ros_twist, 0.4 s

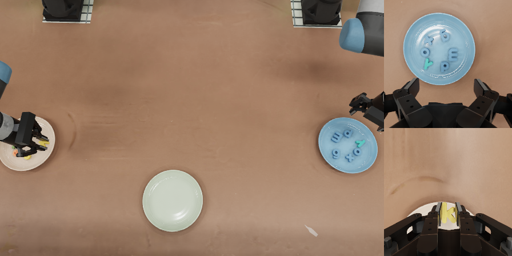R 617 -466 89, 1 25 -97, 100 -2 0, 20. L 534 562 161, -1 1 -100, -56 -83 0, 85. Camera 876 51 1055, -32 -3 -95, -3 100 -2

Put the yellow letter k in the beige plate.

right_twist: {linear: {x: 0.008, y: -0.081, z: -0.094}, angular: {x: 0.00, y: 0.00, z: 0.00}}
right_gripper: {position: 0.000}
left_twist: {linear: {x: 0.000, y: 0.000, z: 0.000}, angular: {x: 0.00, y: 0.00, z: 0.00}}
left_gripper: {position: 0.085}
